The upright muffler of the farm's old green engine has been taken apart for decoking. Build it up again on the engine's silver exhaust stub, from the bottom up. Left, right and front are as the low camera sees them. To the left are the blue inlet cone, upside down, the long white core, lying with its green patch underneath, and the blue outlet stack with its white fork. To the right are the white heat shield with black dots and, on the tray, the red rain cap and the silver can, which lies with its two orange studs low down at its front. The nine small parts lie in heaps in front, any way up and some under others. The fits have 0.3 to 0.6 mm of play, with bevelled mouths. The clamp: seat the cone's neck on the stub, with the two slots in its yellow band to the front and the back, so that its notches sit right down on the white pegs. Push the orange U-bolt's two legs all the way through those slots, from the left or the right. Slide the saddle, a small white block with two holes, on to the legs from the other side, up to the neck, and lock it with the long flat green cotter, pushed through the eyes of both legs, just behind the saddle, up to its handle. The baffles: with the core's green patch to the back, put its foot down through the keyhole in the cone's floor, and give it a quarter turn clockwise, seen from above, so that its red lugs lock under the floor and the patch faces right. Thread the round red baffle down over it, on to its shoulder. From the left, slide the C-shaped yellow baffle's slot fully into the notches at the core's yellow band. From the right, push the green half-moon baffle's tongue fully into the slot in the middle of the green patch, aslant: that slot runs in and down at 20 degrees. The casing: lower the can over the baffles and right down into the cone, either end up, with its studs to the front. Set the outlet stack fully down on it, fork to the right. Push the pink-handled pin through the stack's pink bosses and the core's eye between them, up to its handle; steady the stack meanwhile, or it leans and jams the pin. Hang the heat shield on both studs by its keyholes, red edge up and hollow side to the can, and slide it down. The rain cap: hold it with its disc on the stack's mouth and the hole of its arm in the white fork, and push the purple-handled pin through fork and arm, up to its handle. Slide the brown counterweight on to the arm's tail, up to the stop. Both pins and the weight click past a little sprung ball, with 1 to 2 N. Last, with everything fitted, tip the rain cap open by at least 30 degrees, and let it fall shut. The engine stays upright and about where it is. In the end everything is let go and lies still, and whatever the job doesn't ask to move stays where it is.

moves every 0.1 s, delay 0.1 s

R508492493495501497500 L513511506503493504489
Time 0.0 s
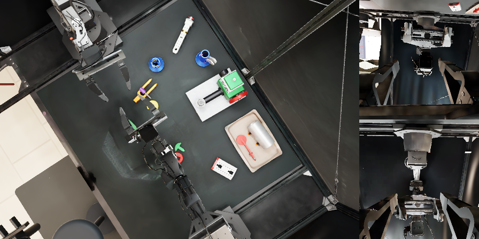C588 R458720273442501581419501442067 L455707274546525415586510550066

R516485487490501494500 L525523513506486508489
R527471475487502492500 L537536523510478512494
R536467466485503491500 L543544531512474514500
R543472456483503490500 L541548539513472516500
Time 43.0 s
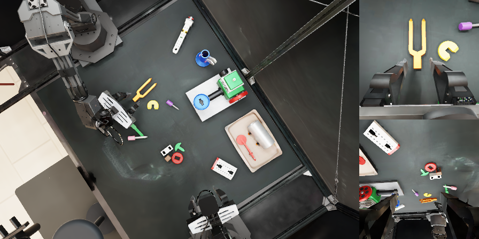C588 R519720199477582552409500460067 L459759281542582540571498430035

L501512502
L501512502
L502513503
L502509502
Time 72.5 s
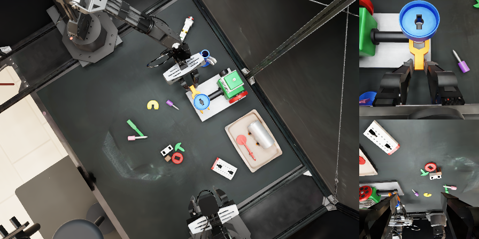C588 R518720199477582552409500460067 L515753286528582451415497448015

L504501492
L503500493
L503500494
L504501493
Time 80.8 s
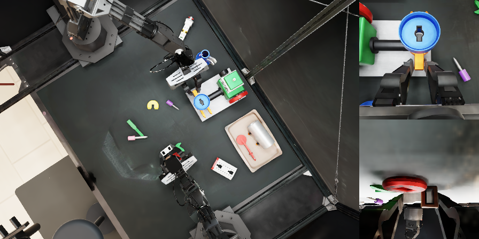C588 R486764230449557565421500438045 L518753282527583451415497448015

L501500497
L501500497
L501500497
L501500497
L501500497
L501500497
L501500497
L501500497
L501500497
L501500497
R500491499 L501500497
R499482499 L501500497
R502469505499504503490 L501500497
R506462511498508506490 L501500497
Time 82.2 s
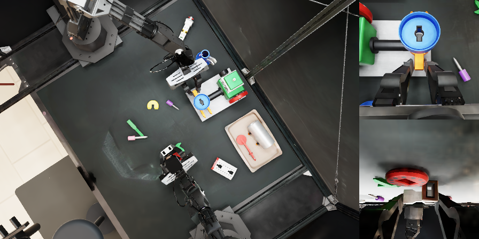C588 R487760231450557565420499439045 L518753282527583451415497448015

R514455525496519514490 L501500497
R522452536494528521490 L501500497
R530453540491534527490 L501500497
R533456540489536530490 L501500497
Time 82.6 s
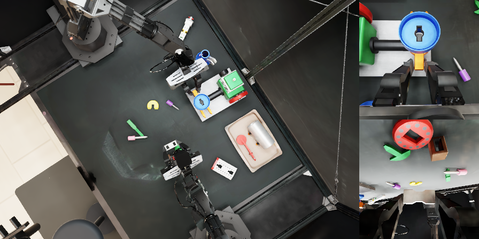C588 R493746240458554573409476466045 L518753282527583451415497448015

R535462536488537532490 L501500497
R534467531488536533490 L501500497
R533472525487534534490 L501500497
R532475522487533534490 L501500497
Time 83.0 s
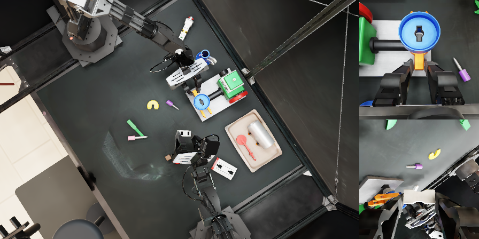C588 R505737250471553580418443509045 L518753282527583451415497448015

R531482519486532534490 L501500497
R528487517486532534490 L501500497
R525493514485531534490 L501500497
R524497512484531534490 L501500497
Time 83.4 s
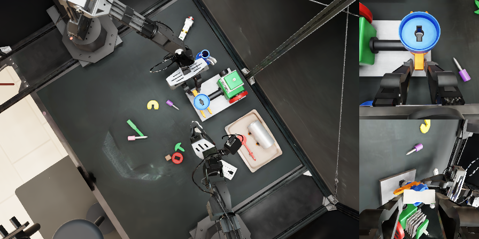C588 R519734256482560578468421553045 L518753282527583451415497448015

R521504509483530534490 L501500497
R520510508482530534490 L501500497
R517515507481531534490 L501500497
R515518506481531534490 L501500497
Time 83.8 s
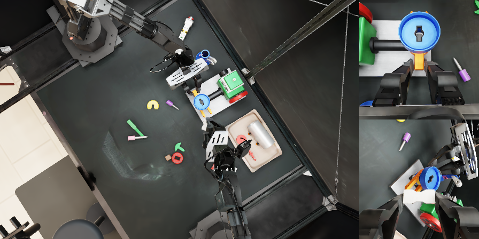C588 R527738257484570570527435571045 L518753282527583451415497448015

R513522504480530533490 L501500497
R512525503480530533490 L501500497
R510527501480528531490 L501500497
R507528499480527529490 L501500497
